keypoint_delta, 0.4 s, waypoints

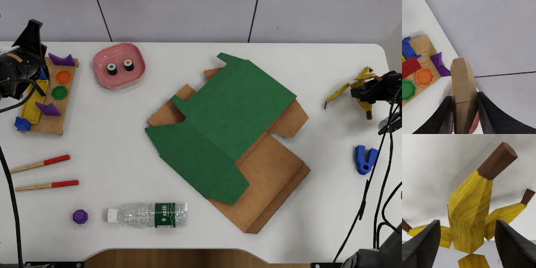R 426 801 468, -38 83 41, -87 -17 -46, 56. L -344 654 465, -4 68 73, 41 -65 64, 26. Camera 856, 1 92 39, 100 -1 0

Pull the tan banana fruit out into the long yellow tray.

R505503499510500503500502501 L459522499465504492477465529
